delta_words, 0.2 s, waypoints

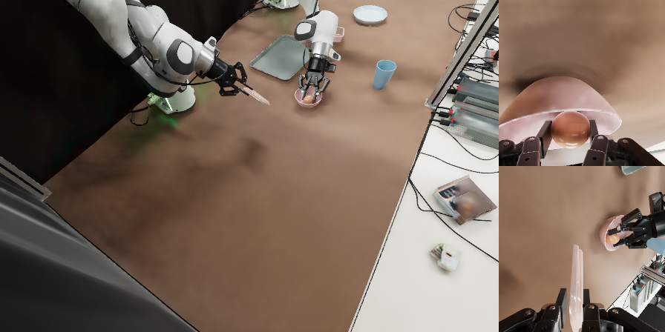R -60 658 798, 70 71 4, 61 -63 48, 20. L 200 822 915, -26 68 -69, 87 -14 -47, 45. Camera 863, -6 82 57, 100 8 0

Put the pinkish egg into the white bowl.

R right 0 tipaway 0 close 20 L right 1 down 1 near 4 tipnear 1 close 40
